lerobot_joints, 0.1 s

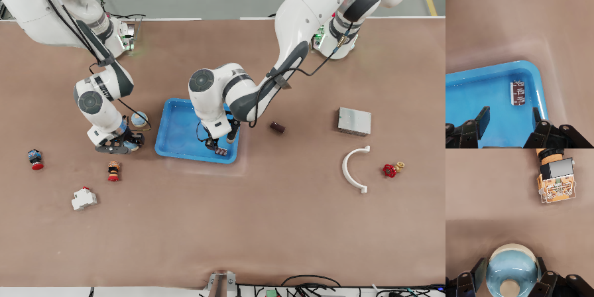R joints 5 23 11 -135 -12 158 31, 484 -367 16, -1 1 -100, -5 -100 -1, 66. L joints -37 45 -17 -78 23 121 -133, 502 -6 109, 10 10 -99, 95 -29 7, 56. Camera 865 29 1044, -33 -2 -94, -1 100 -1
{"right_j1.pos": 4.8, "right_j2.pos": 22.9, "right_j3.pos": 10.9, "right_j4.pos": -134.6, "right_j5.pos": -12.2, "right_j6.pos": 158.1, "right_j7.pos": 30.9, "right_grip.pos": 78, "left_j1.pos": -37.3, "left_j2.pos": 45.5, "left_j3.pos": -17.1, "left_j4.pos": -78.0, "left_j5.pos": 22.6, "left_j6.pos": 120.7, "left_j7.pos": -133.2, "left_grip.pos": 67}

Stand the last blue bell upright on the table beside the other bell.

{"right_j1.pos": 5.0, "right_j2.pos": 23.3, "right_j3.pos": 10.5, "right_j4.pos": -134.9, "right_j5.pos": -12.8, "right_j6.pos": 159.0, "right_j7.pos": 30.6, "right_grip.pos": 30, "left_j1.pos": -38.5, "left_j2.pos": 48.9, "left_j3.pos": -16.8, "left_j4.pos": -72.2, "left_j5.pos": 22.4, "left_j6.pos": 117.4, "left_j7.pos": -132.7, "left_grip.pos": 68}
